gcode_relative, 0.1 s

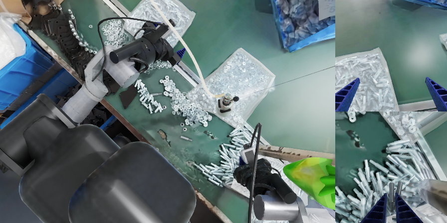R 302 -231 52, 22 44 -87, 90 -43 1, 14. L 439 231 113, 81 -10 -58, -13 -99 -1, 103. Camera 184 7 1171, 5 6 -100, 69 -72 -1

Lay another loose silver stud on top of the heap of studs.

T1 G91 G1 X-0.8 Y-0.4 Z0.0 A0.0 B0.0 C0.0 S22.7
